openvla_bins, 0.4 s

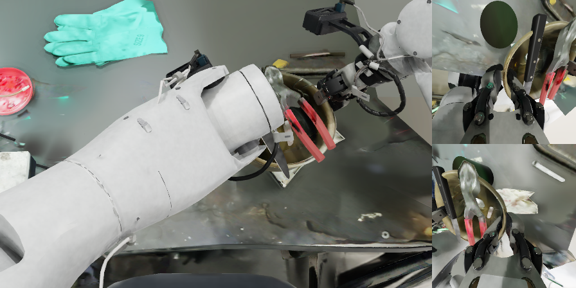R 181 -79 804, -47 30 83, 78 -29 55, 8. L 29 -8 757, 5 9 99, 88 -48 0, 9. Camera 871, 8 -40 -91

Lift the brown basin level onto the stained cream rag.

150 131 161 128 128 128 0 151 132 161 127 127 128 0
